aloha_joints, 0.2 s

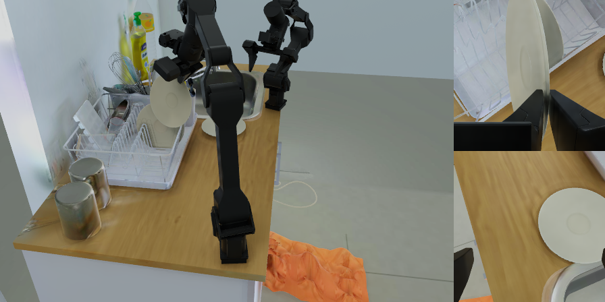R joints 1 19 45 -72 1 1, 38 -261 193, 20 66 -73, 96 -29 0, 86. L joints 13 104 121 -84 -12 -31, 216 59 287, 36 -23 -90, -49 -87 3, 2. Camera -149 1124 794, 18 -81 -55, -98 -22 0
[0.226, 1.810, 2.104, -1.469, -0.213, -0.537, 0.03, 0.015, 0.337, 0.786, -1.263, 0.013, 0.019, 1.00]

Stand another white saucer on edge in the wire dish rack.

[0.285, 1.938, 2.210, -1.473, -0.266, -0.764, 0.00, 0.015, 0.337, 0.786, -1.263, 0.013, 0.019, 1.00]
